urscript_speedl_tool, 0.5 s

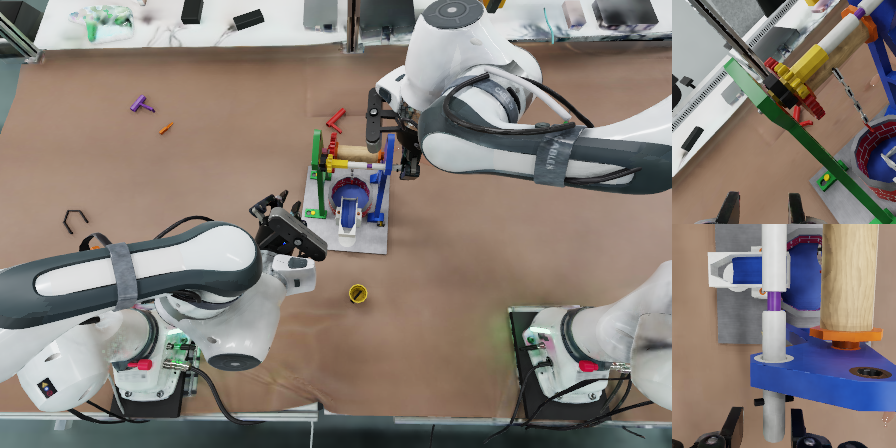R 135 644 350, 0 100 -6, 8 6 99, 31. L -116 650 275, 11 46 88, 68 61 -41, 31. Camera 930, -3 94 33, 100 3 0

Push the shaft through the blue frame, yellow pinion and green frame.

speedl(in_tool([0.002, 0.004, -0.001, 0.00, 0.00, 0.00]), a=5) # right
rq_move(160) # right
speedl(in_tool([0.000, 0.000, 0.000, 0.00, 0.00, 0.00]), a=5) # left
rq_move(165) # left
